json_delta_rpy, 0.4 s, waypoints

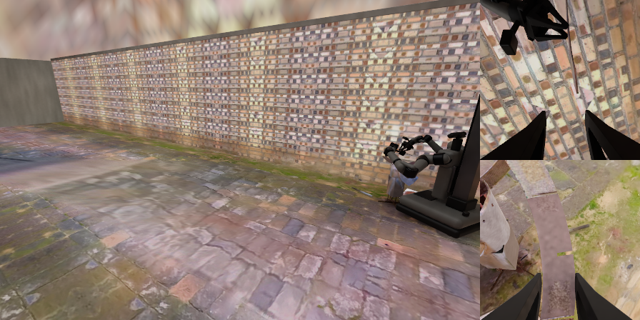R 517 -98 493, 26 70 -66, 96 -25 11, 29. L 443 132 553, 49 -86 -17, 18 29 -94, 35. Base. Camera -1045 2277 1124, 89 -35 -30, -37 -93 0

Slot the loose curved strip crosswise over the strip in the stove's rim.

{"right": {"position": {"x": -3.7, "y": 12.6, "z": 11.2}, "rotation": {"roll": 0.7, "pitch": -0.4, "yaw": 3.4}, "grip": 0.00}, "left": {"position": {"x": -0.1, "y": -1.4, "z": 0.7}, "grip": 0.40}, "base": {"forward": 0.1, "left": 0.0, "turn_left": 0.0}}
